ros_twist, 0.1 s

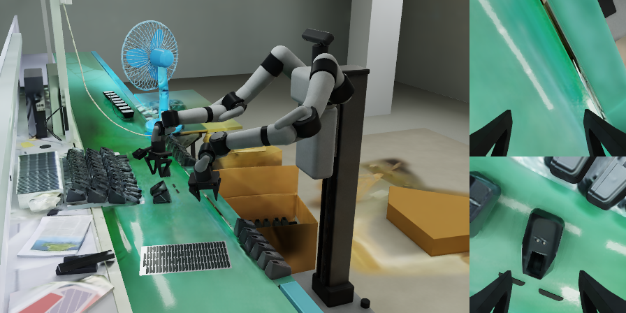R 571 -201 81, 9 8 -99, 41 -91 -4, 53. L 458 97 84, -20 -17 -96, -88 47 10, 58. Camera 931 1626 822, -33 -88 -34, -94 35 0

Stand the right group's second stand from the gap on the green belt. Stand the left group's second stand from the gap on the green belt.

right_twist: {linear: {x: -0.032, y: -0.070, z: 0.017}, angular: {x: -0.04, y: -0.02, z: 0.76}}
right_gripper: {position: 0.055}
left_twist: {linear: {x: -0.053, y: 0.094, z: 0.000}, angular: {x: 0.10, y: 0.00, z: -0.75}}
left_gripper: {position: 0.059}
